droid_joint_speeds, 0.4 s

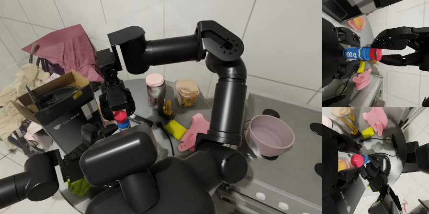R joints 39 -146 -67 -107 -34 -17 84, 357 -56 277, 1 1 -100, 16 99 1, 49. L joints 68 120 57 -147 86 -1 24, 354 -55 195, 47 -82 -31, -87 -50 0, 51. Camera -111 20 808, 60 -33 -73, -50 -87 -1

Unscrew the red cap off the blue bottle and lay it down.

[-0.14, -0.05, 0.06, 0.12, -0.14, -0.11, 0.05, 0.92, 0.00, 0.00, 0.00, 0.00, 0.00, 0.00, 0.00, 0.87]
